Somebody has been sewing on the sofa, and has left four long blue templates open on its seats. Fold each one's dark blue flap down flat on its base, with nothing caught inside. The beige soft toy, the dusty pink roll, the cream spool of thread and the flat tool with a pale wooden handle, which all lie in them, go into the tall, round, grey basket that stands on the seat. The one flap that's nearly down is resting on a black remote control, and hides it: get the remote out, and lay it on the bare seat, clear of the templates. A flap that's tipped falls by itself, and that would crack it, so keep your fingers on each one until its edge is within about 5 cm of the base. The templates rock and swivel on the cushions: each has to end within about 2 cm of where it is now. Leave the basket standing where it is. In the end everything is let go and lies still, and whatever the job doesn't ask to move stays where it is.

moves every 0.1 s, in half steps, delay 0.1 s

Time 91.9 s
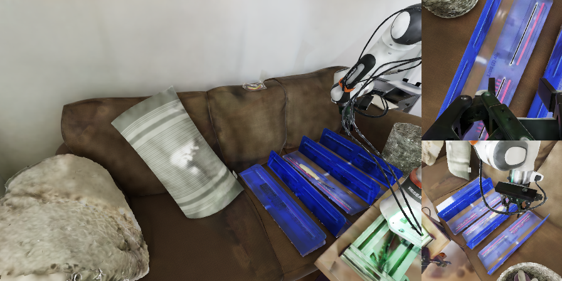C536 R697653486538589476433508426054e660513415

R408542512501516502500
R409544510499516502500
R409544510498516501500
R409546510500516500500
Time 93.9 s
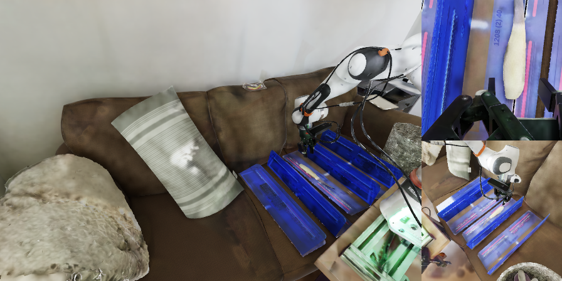C536 R653693482529590469416508446054e645543424

R482516501
R483514498
R485514498
R486514495
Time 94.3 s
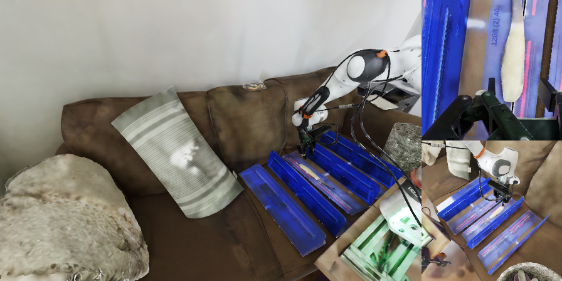C536 R653696481529590469416508446054e645545424

R486510495
R485506498
R486500502
R486498502
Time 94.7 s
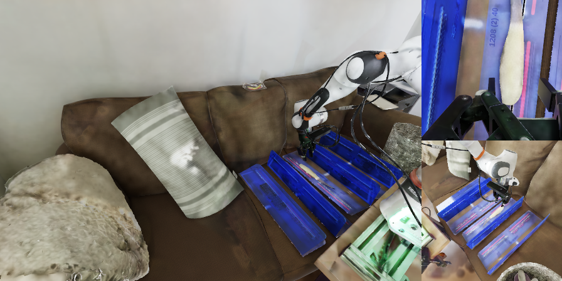C536 R653698480529591469416508446054e645546425

R486496504
R486496504
R486496502
R490496501
R494496500
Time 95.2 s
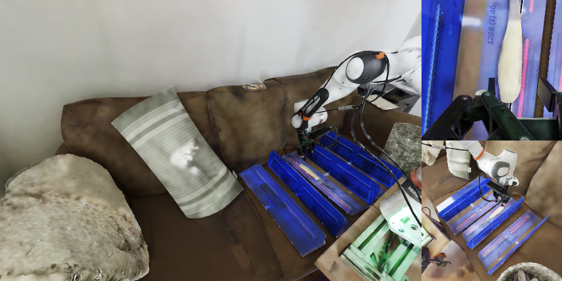C536 R652698480528591469416507447054e644546425

R498496501
R502496501
R502494501
R502494501
R502496501
R504496499
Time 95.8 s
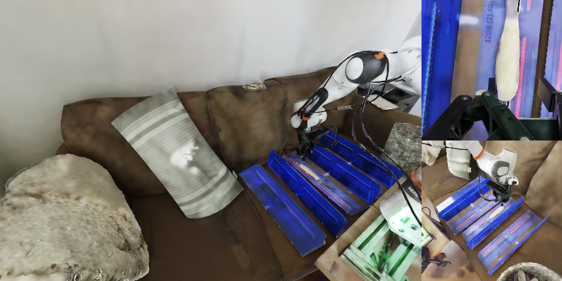C536 R651698480527591469416507447054e644546424

R504498499
hold
hold
hold
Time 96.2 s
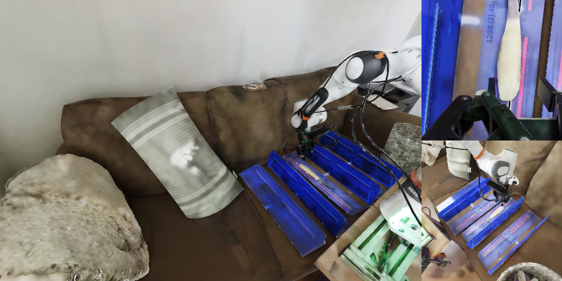C536 R651697480528591469416508447054e644547424

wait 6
R502520499498502501500
R507542502
R512568499
R517590495500502500500
R519598495
R520598497
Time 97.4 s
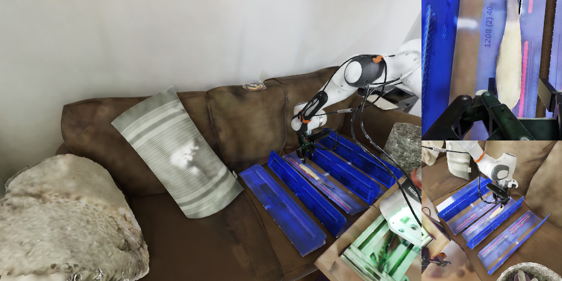C536 R653703477527590467415507448054e645550425

R516586500
R513574503
R511564503
R511558503
